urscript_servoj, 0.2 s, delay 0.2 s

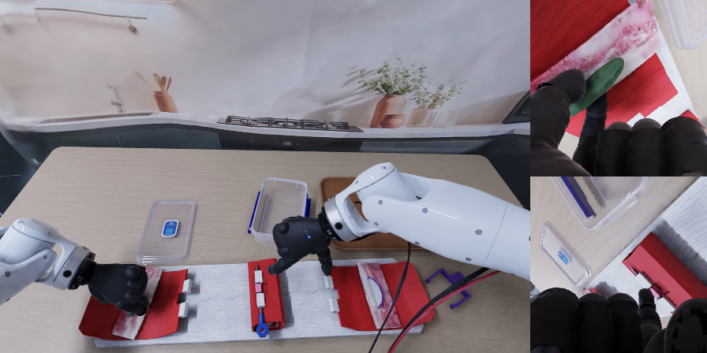R joints -28 -39 7 -98 -98 -43 -26, 402 -78 123, 8 -13 -99, -3 -99 13, 91, tips -43 -96 208, -35 -213 200, -10 -146 111, 0 -145 100, 18 -139 91. L joints 64 -27 -38 -82 131 -36 67, 330 283 38, -17 5 -98, 4 -100 -6, 14, tips 23 139 197, 19 159 189, -2 137 116, 12 137 103, 26 136 94. Camera 84 -9 698, 69 0 -72, -1 -100 0
servoj([-0.4954, -0.6810, 0.1164, -1.7132, -1.7132, -0.7512, -0.4599]) # right
rq_move(7) # right
set_thumb([-0.043, -0.096, 0.208]) # right
set_index([-0.035, -0.213, 0.200]) # right
set_middle([-0.010, -0.146, 0.111]) # right
set_ring([0.000, -0.145, 0.100]) # right
set_little([0.018, -0.139, 0.091]) # right
servoj([1.1119, -0.4666, -0.6658, -1.4344, 2.2829, -0.6248, 1.1771]) # left
rq_move(219) # left
set_thumb([0.023, 0.139, 0.197]) # left
set_index([0.019, 0.159, 0.189]) # left
set_middle([-0.002, 0.137, 0.116]) # left
set_ring([0.012, 0.137, 0.103]) # left
set_little([0.026, 0.136, 0.094]) # left

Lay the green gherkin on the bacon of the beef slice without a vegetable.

servoj([-0.4631, -0.6848, 0.0745, -1.7099, -1.6982, -0.7365, -0.4525]) # right
rq_move(0) # right
servoj([1.1054, -0.4767, -0.6570, -1.4227, 2.2991, -0.6105, 1.1854]) # left
rq_move(238) # left
